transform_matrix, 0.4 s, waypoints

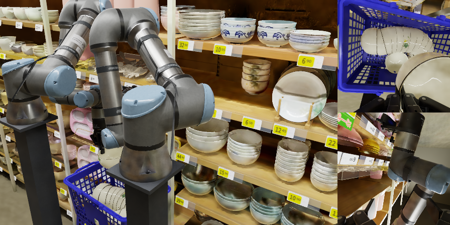R 308 133 69, 27 96 -7, -96 26 -13, 88. L 302 240 -259, -18 -18 -97, 13 -98 15, 4. Camera -569 -807 485, 75 55 -38, 59 -80 0
right matrix: 0.105 -0.958 0.268 0.308 -0.100 0.258 0.961 0.133 -0.989 -0.128 -0.069 0.069; gripper: 0.088
left matrix: 0.976 0.130 -0.175 0.302 0.099 -0.979 -0.175 0.240 -0.195 0.154 -0.969 -0.259; gripper: 0.004

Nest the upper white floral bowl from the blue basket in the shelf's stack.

right matrix: -0.001 -0.964 0.267 0.303 0.016 0.267 0.963 0.135 -1.000 0.006 0.015 0.087
left matrix: 0.972 0.132 -0.194 0.318 0.100 -0.981 -0.168 0.267 -0.212 0.144 -0.967 -0.106; gripper: 0.000
